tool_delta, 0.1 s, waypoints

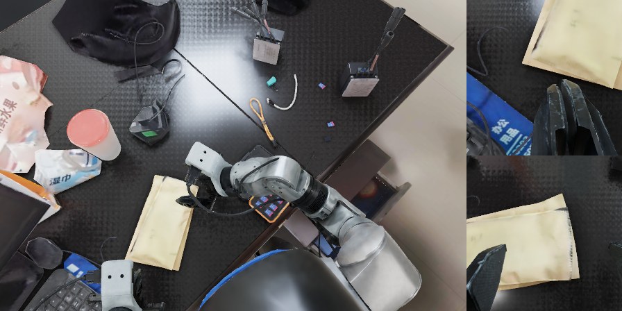R -96 663 193, -80 59 10, 31 26 91, 82. L -186 671 12, -4 78 63, 100 0 7, 0. Camera 722, 0 93 36, 100 0 0

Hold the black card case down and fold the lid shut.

R503494499502499502501 L504500493500500500500
